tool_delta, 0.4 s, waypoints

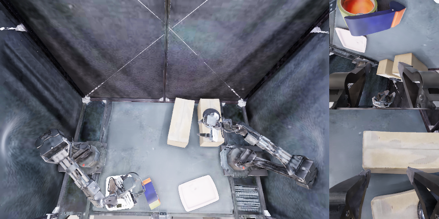R 213 902 311, -72 68 17, 17 -7 98, 59. L -107 961 17, 68 66 32, -56 19 81, 51. Camera 1143, 2 90 43, 100 -2 0

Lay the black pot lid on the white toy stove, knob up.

R459576467497495502500 L558446470518479498495
